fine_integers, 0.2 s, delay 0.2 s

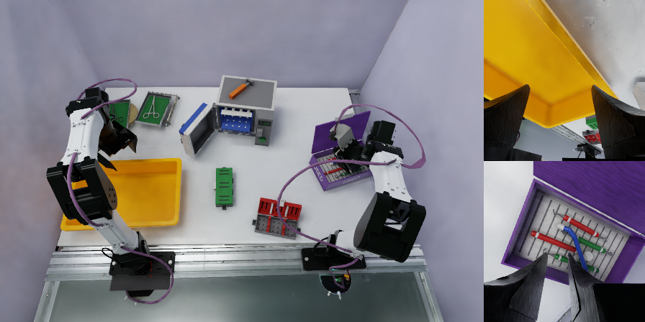R 306 -363 111, 55 30 -78, 66 -73 18, 25. L 313 381 144, 8 16 -98, 80 -59 -3, 82. Camera -168 7 956, 49 -2 -87, -3 -100 1
30599,-36252,11143,-26705,-11320,-10096,2537,31303,38080,14383,-27067,-13597,-2154,8246

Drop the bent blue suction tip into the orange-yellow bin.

33128,-40864,11625,-23116,-15438,-9659,2550,31308,38076,14381,-27064,-13605,-2154,8320
